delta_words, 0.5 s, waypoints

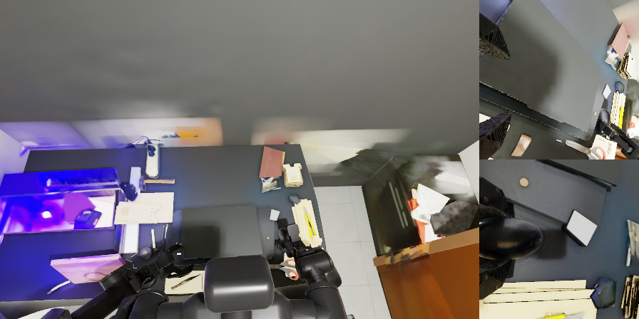R 226 1454 260, -12 88 46, 97 0 25, 54. L -223 1356 169, 61 68 40, 55 0 -84, 75. Camera 1467, 0 90 43, 100 0 0

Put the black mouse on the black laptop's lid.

R left 34 up 65 away 3 ccw 3 close 12 L right 0 close 1
